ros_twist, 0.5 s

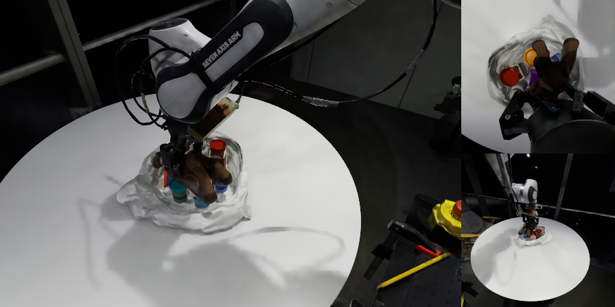R 690 91 96, -2 -1 -100, -14 99 0, 77. Camera 254 444 608, 49 -58 -65, -77 -64 0

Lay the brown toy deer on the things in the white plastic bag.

twist: {linear: {x: 0.001, y: -0.001, z: 0.140}, angular: {x: 0.00, y: 0.00, z: 0.00}}
gripper: {position: 0.088}
